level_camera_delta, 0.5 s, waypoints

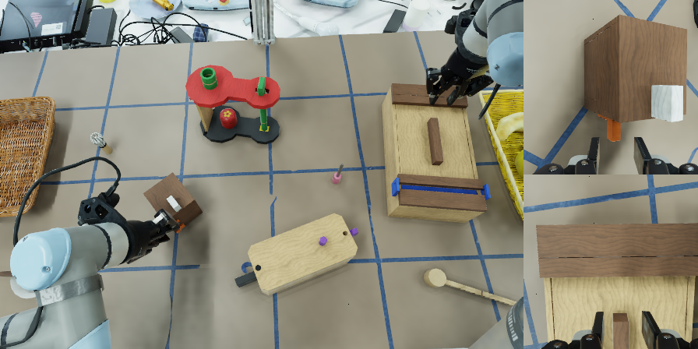R 394 664 487, 0 100 0, 99 0 -10, 37. L -236 719 193, 27 89 36, 69 -44 57, 34. Camera 817, -4 91 41, 100 4 0

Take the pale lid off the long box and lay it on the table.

R500546499499500500465 L500500500500500500499
